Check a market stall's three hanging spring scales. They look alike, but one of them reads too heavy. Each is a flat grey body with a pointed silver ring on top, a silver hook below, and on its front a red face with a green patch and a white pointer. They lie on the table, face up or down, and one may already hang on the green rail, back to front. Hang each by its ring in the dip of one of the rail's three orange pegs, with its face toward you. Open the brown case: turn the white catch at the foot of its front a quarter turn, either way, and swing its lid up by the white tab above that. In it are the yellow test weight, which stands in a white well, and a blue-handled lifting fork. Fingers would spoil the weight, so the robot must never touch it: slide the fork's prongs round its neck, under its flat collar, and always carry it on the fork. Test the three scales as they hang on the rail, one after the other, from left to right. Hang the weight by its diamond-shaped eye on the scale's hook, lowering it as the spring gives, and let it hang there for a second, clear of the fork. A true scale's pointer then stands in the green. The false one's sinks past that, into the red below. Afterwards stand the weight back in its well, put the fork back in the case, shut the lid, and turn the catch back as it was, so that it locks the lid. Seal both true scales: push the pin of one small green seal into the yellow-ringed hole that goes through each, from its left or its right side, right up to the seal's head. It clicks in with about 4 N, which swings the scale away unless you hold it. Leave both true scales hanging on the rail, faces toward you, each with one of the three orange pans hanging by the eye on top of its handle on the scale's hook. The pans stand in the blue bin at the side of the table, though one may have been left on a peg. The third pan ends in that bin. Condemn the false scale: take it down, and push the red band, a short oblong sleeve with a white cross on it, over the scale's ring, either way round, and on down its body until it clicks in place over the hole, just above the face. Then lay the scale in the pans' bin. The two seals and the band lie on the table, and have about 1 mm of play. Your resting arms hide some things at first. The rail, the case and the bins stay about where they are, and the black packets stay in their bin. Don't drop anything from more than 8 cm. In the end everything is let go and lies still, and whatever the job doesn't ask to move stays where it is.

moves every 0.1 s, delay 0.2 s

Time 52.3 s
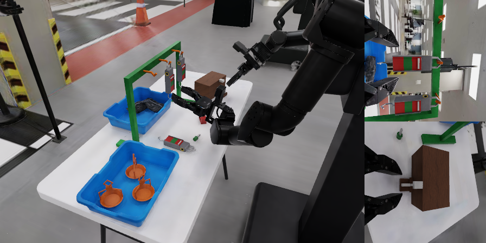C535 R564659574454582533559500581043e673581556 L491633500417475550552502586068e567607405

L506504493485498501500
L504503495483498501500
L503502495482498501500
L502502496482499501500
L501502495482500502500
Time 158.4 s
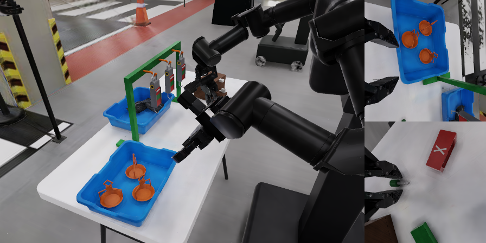C535 R539680543522596514446500584026e582571543 L496643409447580528546500589066e590584342

R502500501495500507500
R504500503491500514500
R506500503493501509500
R505500496493500509500
R503500496491499514500
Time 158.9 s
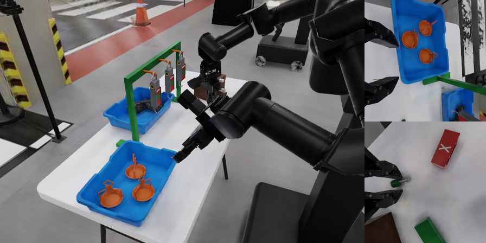C535 R540680545511599508447500585026e591572553 L496643409447580528546500589066e590584342

R508501504494500509500
R507501499493500509500e530494521
R503500497490499514500e541493524
R510502507495500508500
R508503499
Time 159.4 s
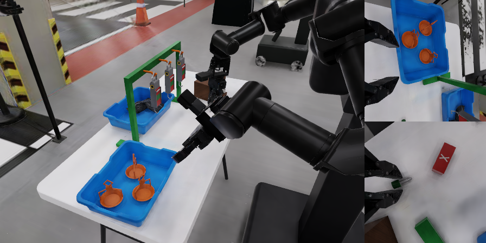C535 R540679545487599492446500584026e607571565 L496643409447580528546500589066e590584342

R499500495
hold
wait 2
R500500499500493500506
R499500500500485500506
R498500502500483500500
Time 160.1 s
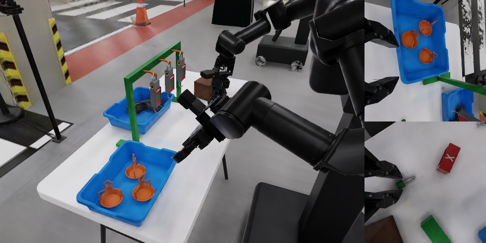C535 R542680545486598489443501582027e612570569 L496643409447580528546500589066e590584342

R499500504501483500500
R500500504501483500500
R500500503500484500500
R499500504501484500500
R499501505501484500500
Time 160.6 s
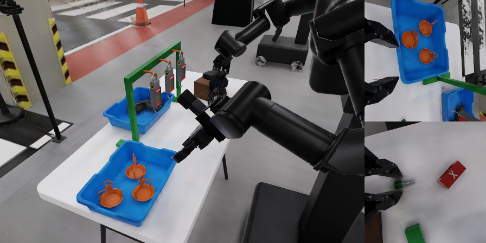C535 R541680544490598485420501560031e610566570 L496643409447580528546500589066e590584342

R499500503500490499477
R500500503501498499477
R499500501501500500483
R500500500500500500492
R500500500500500500492
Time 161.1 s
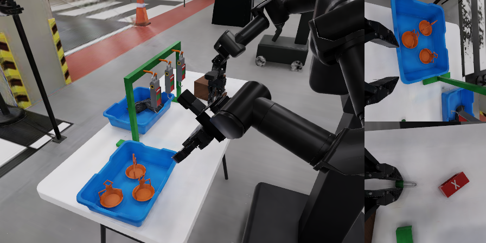C535 R540680545493599485412501547018e609564570 L496643409447580528546500589066e590584342

R501500500500500500492
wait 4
R500485501 L502497510501502502491
R499470501501500501490 L503495519503504503491
R495463501 L505495525504505503493
R491463499502499507490 L505494527505505503489
R487463502505499512490 L506492531506506504491
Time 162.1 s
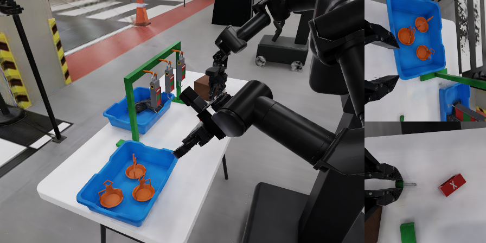C535 R541671546492599485412500547018e612560573 L496641414445577532549499587058e591584342

R491475500504498509490 L504494522504504503493
R489475500504498510490 L506495523504504502488
R486470503507498514490 L505492530505505504490
R489477501505499510490 L504494522504504503493
R489478499504498510490 L505495523504505503489
